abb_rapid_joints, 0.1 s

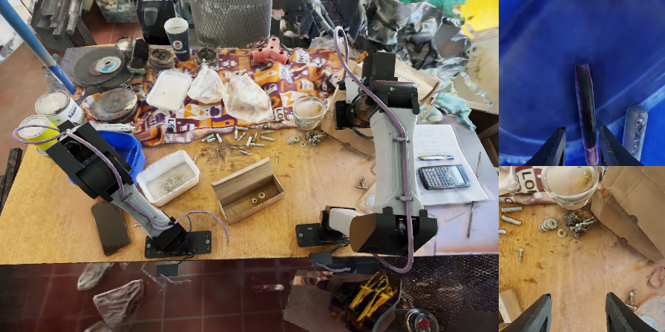R joints -9 66 79 -75 -4 -8, 250 -257 275, 47 0 -88, 0 -100 1, 37. L joints 42 109 67 -41 1 9, 265 471 28, 11 8 -99, 55 -83 0, 23. Camera -179 25 874, 45 -3 -89, -7 -100 0
T_ROB_R: MoveAbsJ [-9.3,66.1,78.7,-75.0,-4.0,-8.2], vmax, fine, tool0;
T_ROB_R: g_MoveTo 36.7;
T_ROB_L: MoveAbsJ [42.4,108.6,66.7,-40.7,0.9,9.1], vmax, fine, tool0;
T_ROB_L: g_MoveTo 22.8;

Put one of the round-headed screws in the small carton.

T_ROB_R: g_MoveTo 37.6;
T_ROB_L: MoveAbsJ [42.5,109.0,67.2,-41.5,1.5,9.6], vmax, fine, tool0;
T_ROB_L: g_MoveTo 24.3;
